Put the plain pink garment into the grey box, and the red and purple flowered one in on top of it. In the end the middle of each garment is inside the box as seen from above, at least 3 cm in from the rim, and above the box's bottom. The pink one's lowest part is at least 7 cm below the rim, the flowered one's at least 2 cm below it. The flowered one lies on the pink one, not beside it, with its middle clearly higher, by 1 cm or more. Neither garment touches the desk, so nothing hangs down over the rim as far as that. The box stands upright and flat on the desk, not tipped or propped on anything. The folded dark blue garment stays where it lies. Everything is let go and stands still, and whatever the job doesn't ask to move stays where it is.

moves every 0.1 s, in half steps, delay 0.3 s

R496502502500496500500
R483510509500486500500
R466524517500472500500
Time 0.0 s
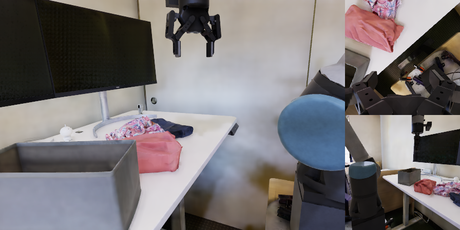C514 R510500386499600499593502538085

R448538525500458500500
R433550530501444498500
R421564530501434498500
R413574524501428498500
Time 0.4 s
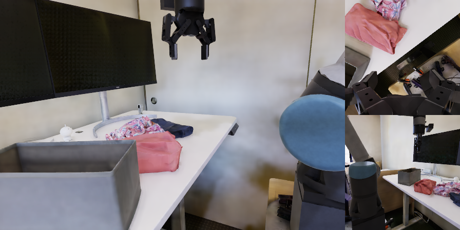C514 R504503388499600499586502551085

R409584520500426500500
R410590514500424500500
R414594507500426500500
R421592499501430498500
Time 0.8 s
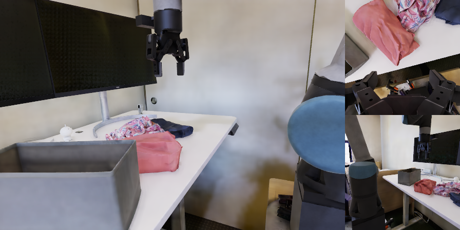C514 R489515393499600499557501582085

R431586494501436498500
R444576492501446498500
R459560491500460500500
R474540493500476500500
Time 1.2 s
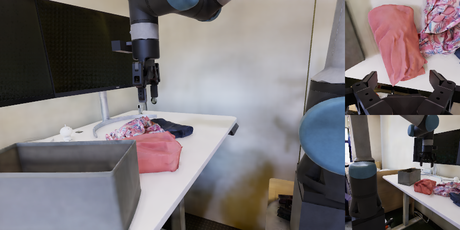C514 R474532394500600500516500599085

R490518497500488500500
R499508497
R502504497
R502504497
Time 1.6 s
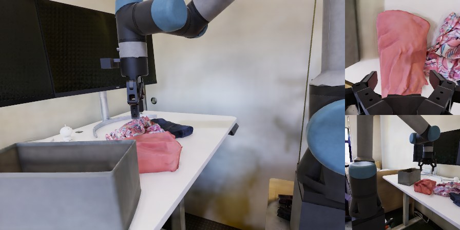C514 R468539393499600500497500600085

R502504497
R503502499
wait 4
R503514499
R502526501
R502534501
R501522503
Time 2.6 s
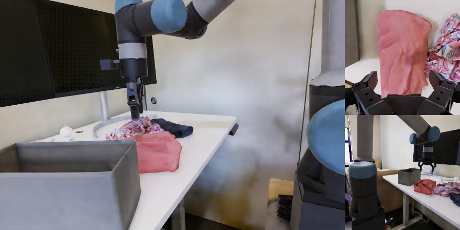C514 R468540393500600500496500600085

R501524503
R501526503
R501534503
R502524504
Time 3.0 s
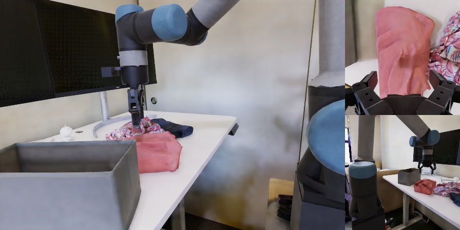C514 R469545393500600500496500600085

R502524504
R502526504500502500500
R501534503
R501524503
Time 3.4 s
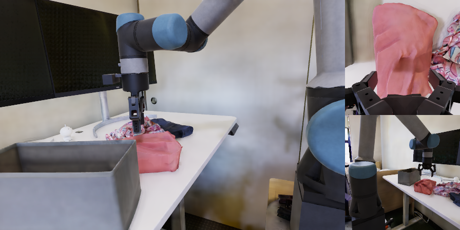C514 R469550393500600500496500600085

R501524503
R501526503
R501534503
R501524503
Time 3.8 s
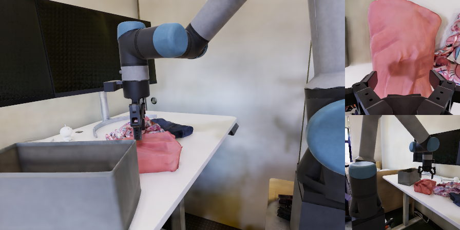C514 R469554393500600500497500600085

R501524503
R501526503
R502534501
R502524501
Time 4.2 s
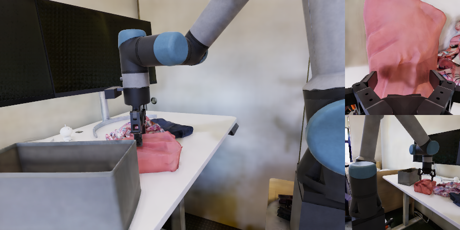C514 R469559394500600500497500600085

R501524503
R499524502
R499528502
R502524501
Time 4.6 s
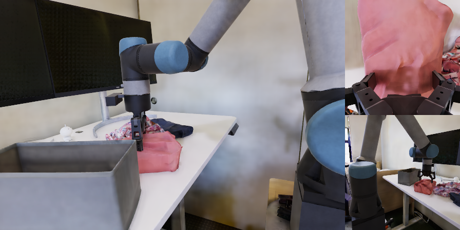C514 R469564394500600500497500600085

R502516501
R502514501
R499514502
R499518502
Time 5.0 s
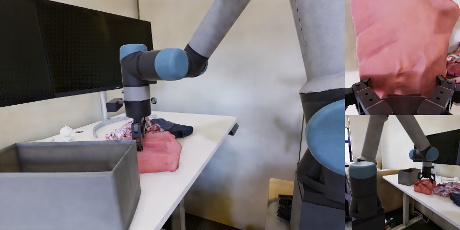C514 R469568394500600500497500600085

R499516502
R500514500
R500514500
R502512501
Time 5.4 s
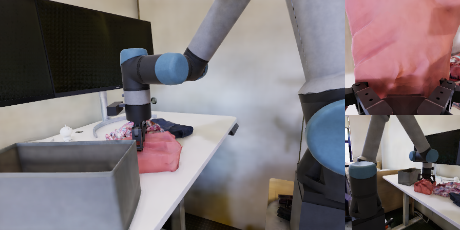C514 R469571394500600500497500600085

R502512501
R500506500
R500504500
R500500500500500500460
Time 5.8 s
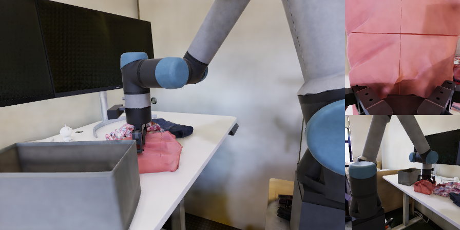C514 R469573394500600500497500600085

R499498502500500500460
R499494502500500500460
R499490502500500500460
R504486498500500500460
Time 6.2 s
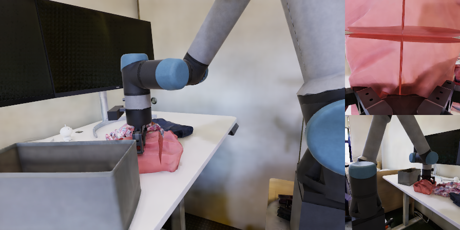C514 R469573394500600500497500600069

R505484496498500499460
R504488498498500499463
R503488499498500499467
R503496499500500500479
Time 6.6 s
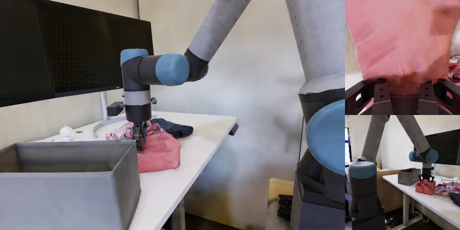C514 R469570393499600500497500600033

R503498499501500498491
R500498500500502500491
R500498500500502500494
R500498500500500500493
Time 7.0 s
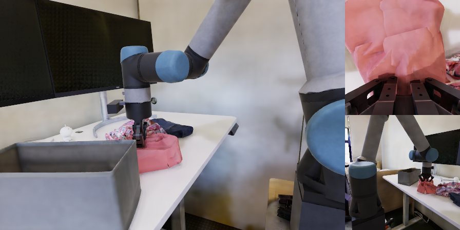C514 R469569393500600500497500600007

R500498500500500500493
hold
hold
hold
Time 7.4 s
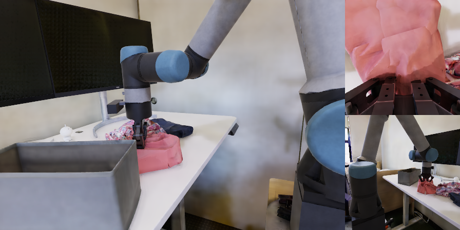C514 R470569393500600500497500600007

hold
R496482502
R489436507
R483376513
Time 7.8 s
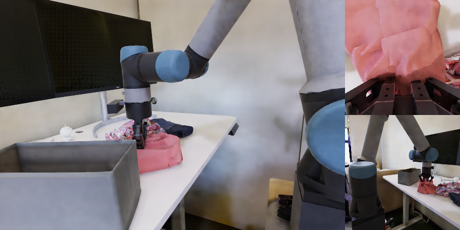C514 R470569393500600500497500600007

R486324512
R495306504500500500495
R508320495502500501495
R510374495502500501495
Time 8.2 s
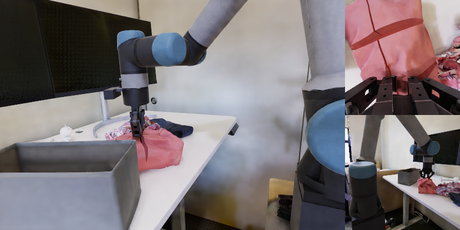C514 R468551395501600500497500600005

R507438497
R500482500
R497496501
R497496501
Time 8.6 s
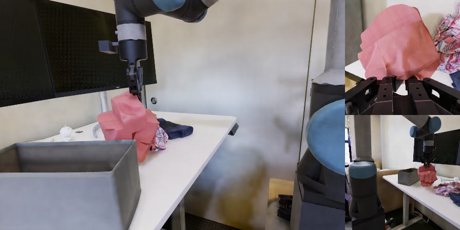C514 R469526394501600500497500600005

R497496501
hold
hold
hold
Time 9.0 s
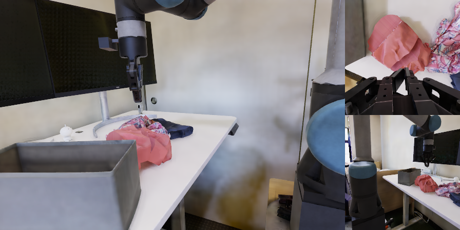C514 R469526394500600500497500600005

hold
hold
hold
R493508496500510500540
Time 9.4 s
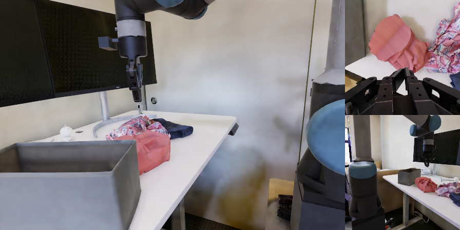C514 R469526394500600500497500600005

R487518490500522500540
R484522488500528500540
R485526486498528499540
R485528486498528499540
R488528486498526499540
